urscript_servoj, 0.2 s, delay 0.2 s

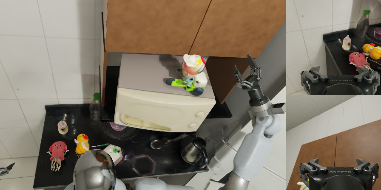R joints -33 -25 30 62 127 -18 -54, 309 -555 991, 63 48 61, 54 -83 9, 102. L joints 142 -53 -113 -121 -53 34 53, 298 462 260, 76 -32 -57, -38 -93 3, 102. Camera -241 2 1425, 63 -23 -74, -15 -97 17
servoj([-0.5720, -0.4383, 0.5309, 1.0742, 2.2211, -0.3123, -0.9355]) # right
rq_move(0) # right
servoj([2.4810, -0.9221, -1.9735, -2.1040, -0.9296, 0.5961, 0.9233]) # left
rq_move(0) # left

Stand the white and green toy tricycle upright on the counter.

servoj([-0.4173, -0.7181, 0.3923, 1.1127, 2.1243, -0.6073, -0.9323]) # right
